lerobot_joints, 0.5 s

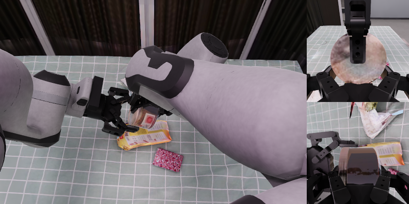R joints -4 6 22 -136 40 142 -61, 475 -29 155, -2 45 -89, 2 -89 -45, 59. L joints -22 21 16 -133 -88 110 105, 474 -5 128, 1 -91 -40, -100 -1 1, 78. Camera 84 -80 887, 50 3 -86, 7 -100 0
{"right_j1.pos": -3.7, "right_j2.pos": 5.9, "right_j3.pos": 21.9, "right_j4.pos": -136.3, "right_j5.pos": 40.3, "right_j6.pos": 142.2, "right_j7.pos": -60.5, "right_grip.pos": 69, "left_j1.pos": -22.1, "left_j2.pos": 20.5, "left_j3.pos": 15.6, "left_j4.pos": -133.4, "left_j5.pos": -88.4, "left_j6.pos": 110.0, "left_j7.pos": 105.1, "left_grip.pos": 91}

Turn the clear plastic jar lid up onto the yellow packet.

{"right_j1.pos": -12.0, "right_j2.pos": 9.5, "right_j3.pos": 20.2, "right_j4.pos": -137.3, "right_j5.pos": 69.7, "right_j6.pos": 126.2, "right_j7.pos": -92.3, "right_grip.pos": 22, "left_j1.pos": -33.6, "left_j2.pos": 7.2, "left_j3.pos": 15.6, "left_j4.pos": -137.7, "left_j5.pos": -64.2, "left_j6.pos": 138.2, "left_j7.pos": 78.0, "left_grip.pos": 45}
